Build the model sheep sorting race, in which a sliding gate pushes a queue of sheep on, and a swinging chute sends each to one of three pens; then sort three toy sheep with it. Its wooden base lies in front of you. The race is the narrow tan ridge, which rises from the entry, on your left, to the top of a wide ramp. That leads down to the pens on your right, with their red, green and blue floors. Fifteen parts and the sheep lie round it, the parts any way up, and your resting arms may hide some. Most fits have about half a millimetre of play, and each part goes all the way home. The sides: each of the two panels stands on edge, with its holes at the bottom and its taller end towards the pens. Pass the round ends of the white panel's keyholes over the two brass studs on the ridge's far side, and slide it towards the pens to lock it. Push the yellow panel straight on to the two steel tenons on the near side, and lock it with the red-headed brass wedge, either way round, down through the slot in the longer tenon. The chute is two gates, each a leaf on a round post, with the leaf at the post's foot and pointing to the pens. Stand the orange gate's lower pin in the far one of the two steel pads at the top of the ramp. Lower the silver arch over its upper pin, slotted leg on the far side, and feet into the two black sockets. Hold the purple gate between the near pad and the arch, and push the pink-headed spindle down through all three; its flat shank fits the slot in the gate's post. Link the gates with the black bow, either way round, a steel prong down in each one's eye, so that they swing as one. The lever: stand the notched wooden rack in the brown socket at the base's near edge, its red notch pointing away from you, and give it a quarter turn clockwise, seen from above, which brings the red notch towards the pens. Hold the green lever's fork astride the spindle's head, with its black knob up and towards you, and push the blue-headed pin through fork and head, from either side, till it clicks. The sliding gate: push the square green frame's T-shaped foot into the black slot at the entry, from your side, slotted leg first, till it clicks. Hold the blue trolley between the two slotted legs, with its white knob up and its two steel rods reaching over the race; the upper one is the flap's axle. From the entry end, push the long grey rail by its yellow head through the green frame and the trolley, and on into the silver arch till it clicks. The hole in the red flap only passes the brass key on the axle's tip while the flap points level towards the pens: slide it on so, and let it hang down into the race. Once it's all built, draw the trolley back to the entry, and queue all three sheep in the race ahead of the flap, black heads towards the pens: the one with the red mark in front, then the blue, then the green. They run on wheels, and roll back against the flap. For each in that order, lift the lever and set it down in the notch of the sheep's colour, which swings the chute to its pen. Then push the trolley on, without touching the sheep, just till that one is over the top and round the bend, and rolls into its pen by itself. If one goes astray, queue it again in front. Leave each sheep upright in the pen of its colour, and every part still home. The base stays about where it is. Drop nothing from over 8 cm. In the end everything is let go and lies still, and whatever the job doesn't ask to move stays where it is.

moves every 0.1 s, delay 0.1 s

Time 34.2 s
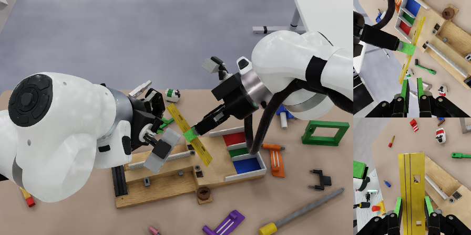C551 R506667364427566485536557574041e601580273 L491649358541577549447564445019e397579234

L511507500522522509500
L510512507517516507500
L510513510508509504500
L508511510
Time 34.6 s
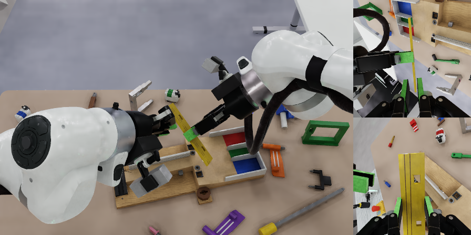C551 R506667364427566485536557574041e601580273 L496653360548567557426566484019e396579238

L504503504
hold
hold
hold
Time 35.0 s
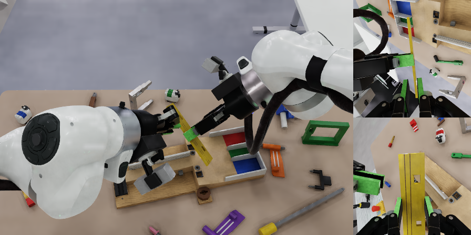C551 R506667364427566485536557574041e601580273 L497654361548567556426566484019e397578242

hold
hold
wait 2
L503506504502501499500
L507511507503502499500
